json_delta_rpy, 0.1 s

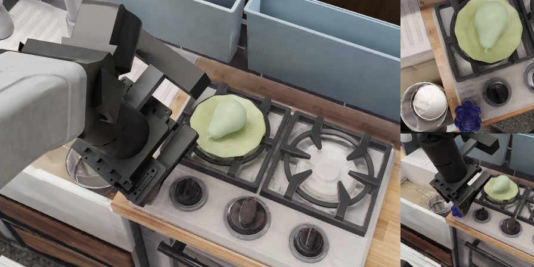R 247 40 35, 35 -13 -93, -30 -95 2, 62. Camera 13 -162 606, 49 23 -84, 42 -91 0

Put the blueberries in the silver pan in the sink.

{"arm": {"position": {"x": 0.9, "y": -0.4, "z": -3.1}}}
